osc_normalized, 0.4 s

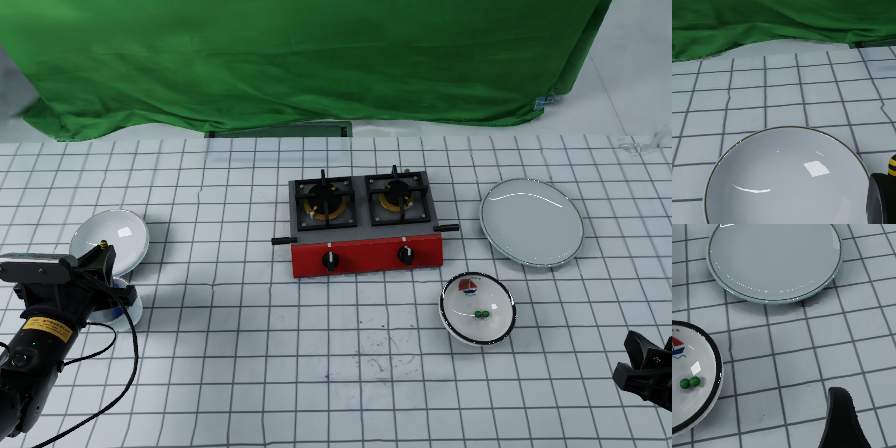R 210 -338 188, 73 -12 -67, -16 -99 0, 36. L 344 348 125, 92 -3 -39, -4 -100 -4, 8. Camera 89 18 676, 49 1 -87, 1 -100 0

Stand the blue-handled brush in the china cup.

[0.000, 0.000, 0.000, 0.000, 0.000, 0.000, 0.23, -0.002, -0.003, -0.006, 0.000, 0.000, 0.000, 1.00]
